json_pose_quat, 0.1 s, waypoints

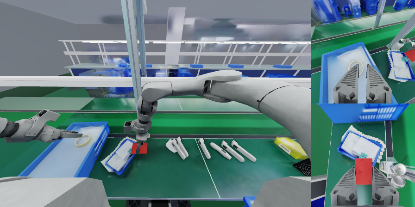R 210 135 98, -1 21 -98, 100 1 -1, 65. L 233 500 194, 54 -20 -82, -35 -94 -1, 32. Base. Camera -115 26 642, 84 0 -54, 0 -100 0
{"right": {"position": [0.210, 0.135, 0.098], "rotation": [0.077, -0.700, -0.706, -0.073], "gripper": 0.065}, "left": {"position": [0.233, 0.500, 0.194], "rotation": [0.051, 0.937, -0.170, 0.299], "gripper": 0.032}, "base": [0.000, 0.000, 0.000]}

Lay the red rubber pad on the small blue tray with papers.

{"right": {"position": [0.210, 0.205, 0.099], "rotation": [0.070, -0.696, -0.710, -0.078], "gripper": 0.062}, "left": {"position": [0.233, 0.501, 0.193], "rotation": [0.052, 0.938, -0.170, 0.299], "gripper": 0.034}, "base": [0.000, 0.000, 0.001]}
